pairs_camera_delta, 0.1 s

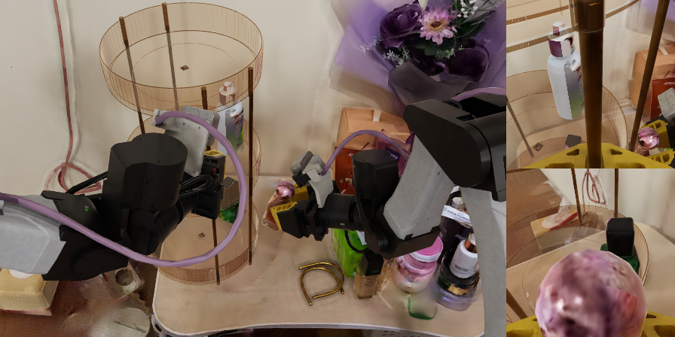R 50 63 888, -85 -6 53, 46 -58 67, 34. L -59 -16 700, 35 -45 82, 93 26 -25, 5. Camera 806, 0 -72 -69

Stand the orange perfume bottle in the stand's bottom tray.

R: position x=-3 y=-5 z=-4 rotation rx=+2.6 ry=-2.9 rz=-0.9 grip=-6 | L: position x=+0 y=+6 z=+5 rotation rx=-1.5 ry=-0.2 rz=+0.6 grip=-5
